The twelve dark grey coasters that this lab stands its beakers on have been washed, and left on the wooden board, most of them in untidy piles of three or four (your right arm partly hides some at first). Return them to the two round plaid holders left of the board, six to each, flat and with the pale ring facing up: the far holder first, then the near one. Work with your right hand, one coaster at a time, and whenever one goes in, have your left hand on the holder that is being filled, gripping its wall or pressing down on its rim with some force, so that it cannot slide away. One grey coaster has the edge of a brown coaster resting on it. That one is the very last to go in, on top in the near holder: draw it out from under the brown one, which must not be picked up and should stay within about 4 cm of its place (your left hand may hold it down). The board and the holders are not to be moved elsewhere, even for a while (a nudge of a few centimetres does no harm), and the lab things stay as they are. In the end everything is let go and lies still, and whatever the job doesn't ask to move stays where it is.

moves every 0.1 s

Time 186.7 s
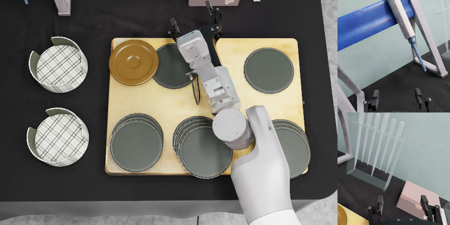C573 R501696360471509595589467531070e541673222 L389698358529508595589533470070e347670222

R493503489494502501470
R486505477488503501470
R480503471486503502479
R481503471487503502495
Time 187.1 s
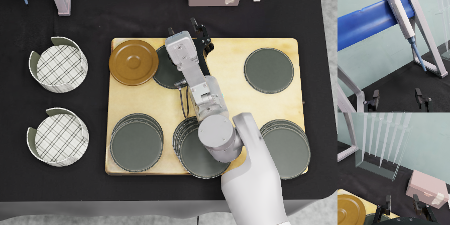C573 R496699352475525594591474531042e542673218 L389698358529508595589533470070e347670222

R480503471487503502500
R480504471486504502500
R480502471486505502500
R479502471487505503500
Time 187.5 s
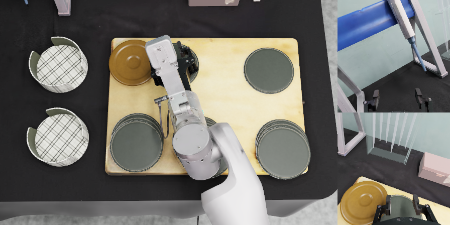C573 R489702340481544588594482529041e539675213 L389698358529508595589533470070e347670222

R479502472487505503500
R480503472487505503500
R480502473487505503500
R480503472487506503500
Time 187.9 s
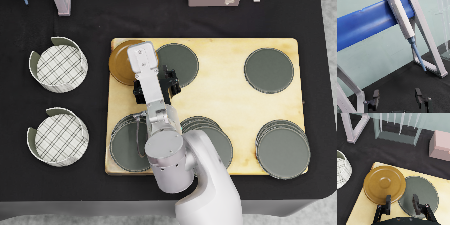C573 R482704329486560579597490524041e530680211 L389698358529508595589533470070e347670222

R481501475488506503500
R483501478490505503500
R487501483492504503500
R492501490495502502500e491502500
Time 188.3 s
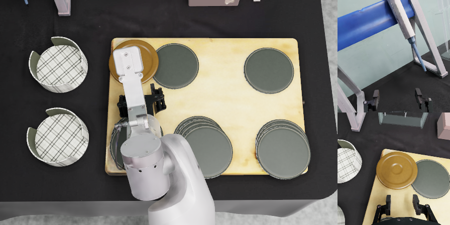C573 R476706321489570570598497519041e517684209 L389698358529508595589533470070e347670222

R494500493497502501500e495501502
R495499493497502500500
R491500491496502501500
R493500492496502501500
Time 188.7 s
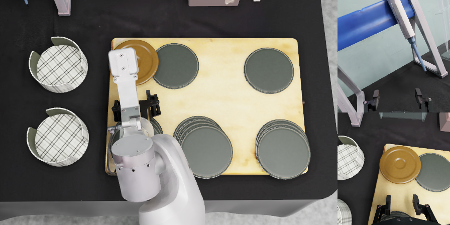C573 R474706318491574567599498516041e513685209 L389698358529508595589533470070e347670222

R495500493497502501500e498500503
R496500494498502501500e502500503
R496499495498501500500
R495499496498501501500
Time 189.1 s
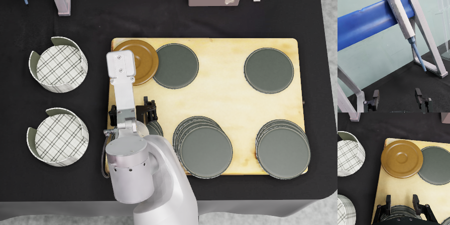C573 R473707315492576564599499513041e512685209 L389698358529508595589533470070e347670222

R496498498
R499498499e504499503
Re505499503
hold
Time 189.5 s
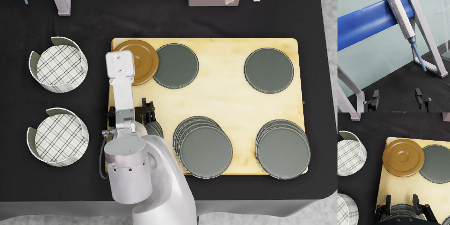C573 R472707315492577563599500513041e512685209 L389698358529508595589533470070e347670222

hold
hold
hold
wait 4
R501506500
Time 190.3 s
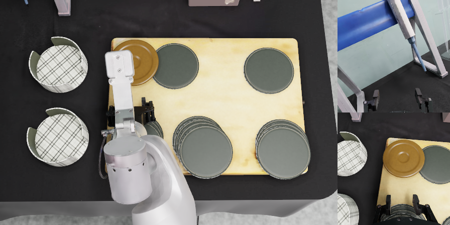C573 R472706315491576564599500513041e513685209 L389698358529508595589533470070e347670222

R501512500
R502518499
R503520498e525494507
R503517498e526494509
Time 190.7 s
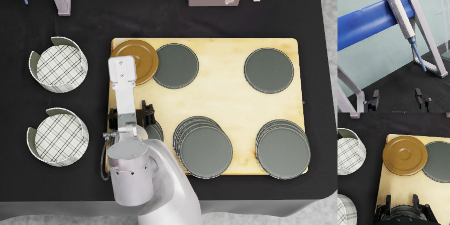C573 R472711315491576564599501513041e519684210 L389698358529508595589533470070e347670222

R504512500
R501508500
R500507500
R501505498e513495507
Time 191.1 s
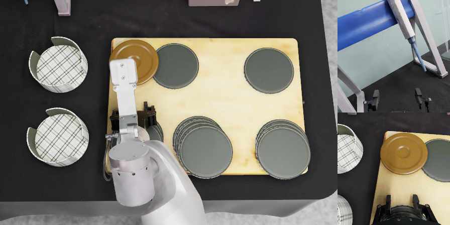C573 R472714315491576564599501513041e523683211 L389698358529508595589533470070e347670222

R501504495e516494506
R504502490
R503501484
R503502479
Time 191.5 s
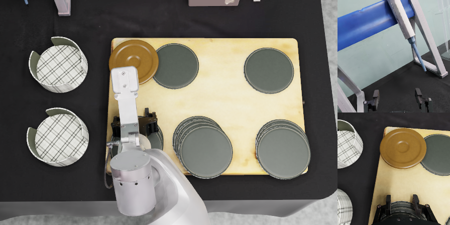C573 R473714311492576565599500513041e528681210 L389698358529508595589533470070e347670222

R503503478
R502501481e512495492
R502498485e511495496
R502496486
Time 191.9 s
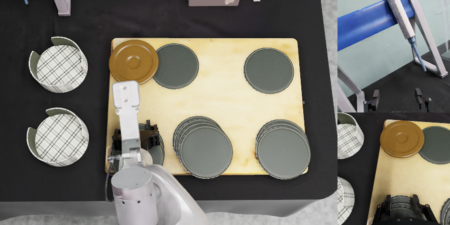C573 R474713305492576564599500513041e532679206 L389698358529508595589533470070e347670222

R502496485
R502496483
R503496484
R513496496499499500500
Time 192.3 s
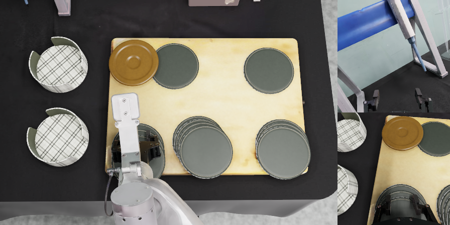C573 R475711299491577564599501514041e535678202 L389698358529508595589533470070e347670222

R523495509
R531494517501499499500
R530495518e528483511
R532497518e529481512
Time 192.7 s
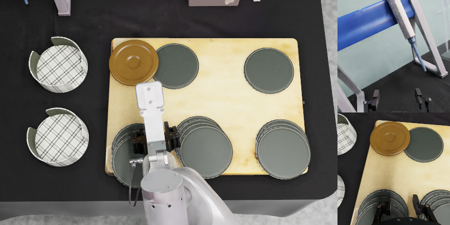C573 R485709304489576563599501516041e543673204 L389698358529508595589533470070e347670222

R532498518500499498500
R521499512
R520500510
R518501510
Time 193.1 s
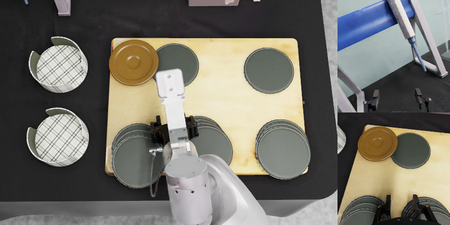C573 R492708309489577563599501517041e550668206 L389698358529508595589533470070e347670222

R522501511e517484506
R513501507e514487506
R512502506500499499500
R509503505
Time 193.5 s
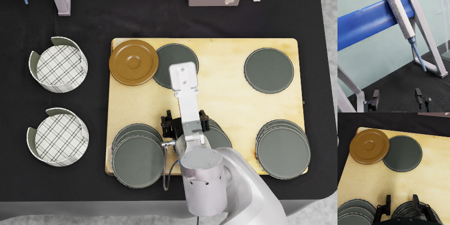C573 R497708311488577563598501518041e554663208 L389698358529508595589533470070e347670222

R513502506
R510501505
R510502505
R509502505
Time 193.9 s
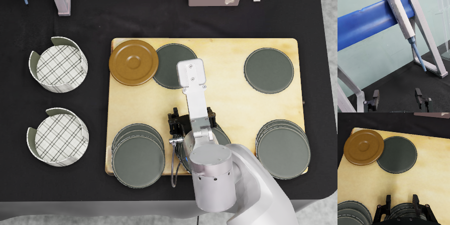C573 R500709313488577563598500518041e556661208 L389698358529508595589533470070e347670222

R510502505
R508501504
R506501503
R504501502e503496502
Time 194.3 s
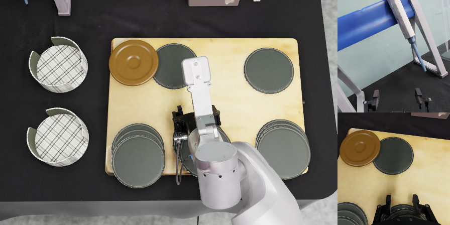C573 R502709314488576563598500518041e557660209 L389698358529508595589533470070e347670222

R503501501e503496502
R502502500
R502502500
R502501500
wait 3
R501507500
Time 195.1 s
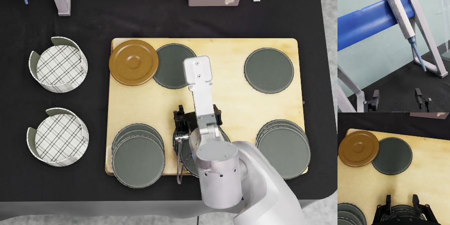C573 R503709314489576564598500518041e558660209 L389698358529508595589533470070e347670222

R501514500
R500516498
R499513498
R498508498
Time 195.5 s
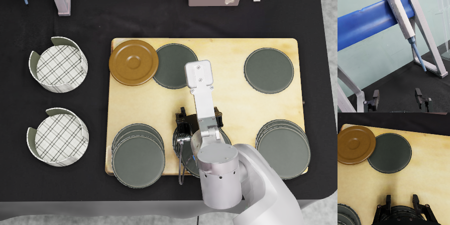C573 R503714314489576564598499517041e557660209 L389698358529508595589533470070e347670222

R498506499
R498503497
R499502495
R500501489
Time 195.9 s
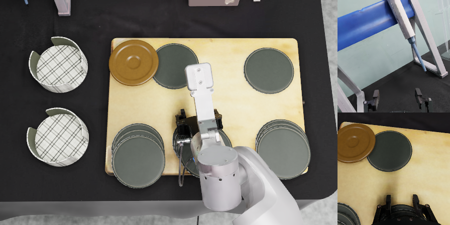C573 R504715313489576564599500517041e558659208 L389698358529508595589533470070e347670222

R501501484
R501501482
R502501481
R501499482
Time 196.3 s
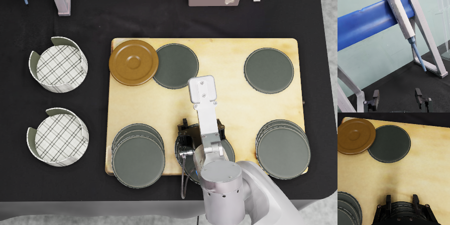C573 R505714307489576564599500517041e561655204 L389698358529508595589533470070e347670222

R501497484
R501495485
R501494485
R501494484
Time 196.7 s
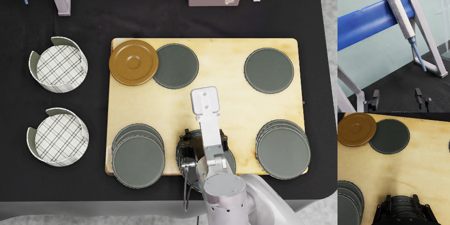C573 R506712302489577563599500517041e563651200 L389698358529508595589533470070e347670222

R501494484
R501494484
R501494484
R511494495
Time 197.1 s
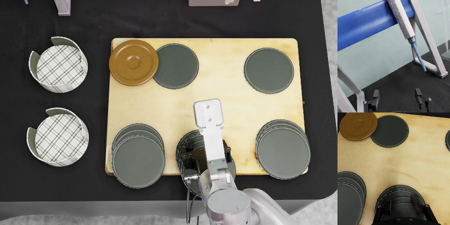C573 R507710296489577563598500517041e566644197 L389698358529508595589533470070e347670222

R521493505500502500500
R530494513500504499500
R530497513500504500500
R531498513500503499500
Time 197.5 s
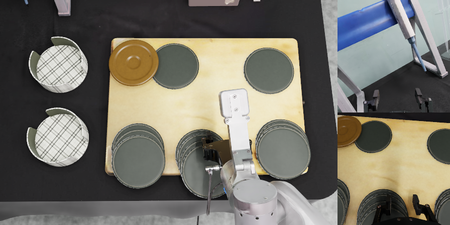C573 R517708301491577564599500513041e569638197 L389698358529508595589533470070e347670222

R531499512500503499500
R531499512500504499500
R531500512500504500500
R530500513500504500500
